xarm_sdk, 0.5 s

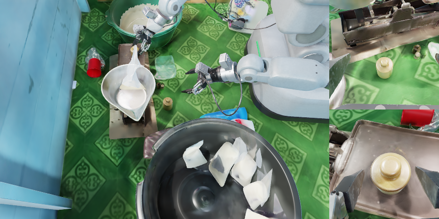R 673 -12 178, 59 27 -76, 40 -91 -1, 68. L 418 207 225, 80 -14 -59, -17 -99 0, 101. Camera 483 774 1015, 2 -47 -88, -100 -5 1
right.set_servo_cartesian([673.4, -12.3, 177.9, -179.4, -40.3, 23.4])
right.set_gripper_position(566)
left.set_servo_cartesian([418.4, 207.4, 225.5, 179.6, -54.1, -9.2])
left.set_gripper_position(850)

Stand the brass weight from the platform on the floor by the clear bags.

right.set_servo_cartesian([674.6, -12.9, 178.9, -179.7, -40.4, 23.8])
right.set_gripper_position(170)
